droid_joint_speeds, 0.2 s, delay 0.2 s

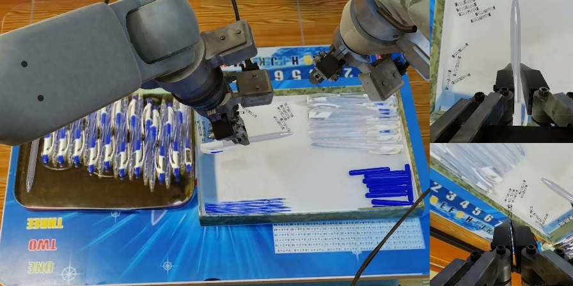R joints 52 74 -128 63 -66 29 30, 672 -164 114, 24 24 -94, -71 71 0, 3. L joints -32 -82 95 -55 -71 29 41, 618 -67 42, 9 -37 -92, -98 -18 -2, 9. Camera 88 -18 916, 51 0 -86, -1 -100 0

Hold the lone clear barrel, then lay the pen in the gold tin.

[0.00, 0.00, 0.00, 0.00, 0.00, 0.00, 0.00, 1.00, -0.24, 0.21, 0.11, -0.67, 0.35, -0.22, -0.42, 1.00]
